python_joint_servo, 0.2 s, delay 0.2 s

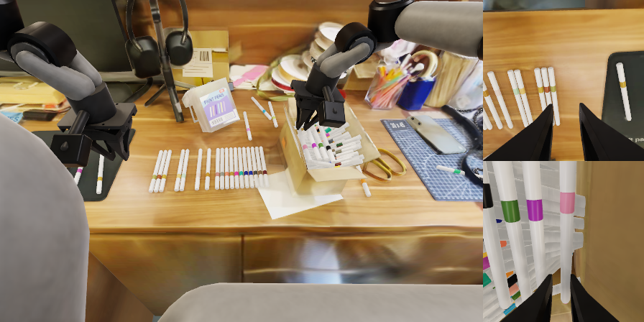R joints -77 32 -64 -70 -22 -65 -63, 515 -79 104, -1 18 -98, -6 98 18, 15. L joints -60 82 -48 -108 -19 -74 -73, 386 292 131, 0 0 -100, 0 100 0, 23. Torso joints 451. Base. Camera 65 59 441, 70 1 -71, 1 -100 0
right.servo_j([-1.338, 0.566, -1.125, -1.228, -0.386, -1.130, -1.095])
right.gripper.move(0.015)
left.servo_j([-1.053, 1.432, -0.833, -1.889, -0.323, -1.290, -1.269])
left.gripper.move(0.023)
torso.move(0.451)
base.move(0.000, 0.000, 0.000)

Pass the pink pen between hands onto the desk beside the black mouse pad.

right.servo_j([-1.329, 0.566, -1.123, -1.233, -0.397, -1.123, -1.092])
right.gripper.move(0.016)
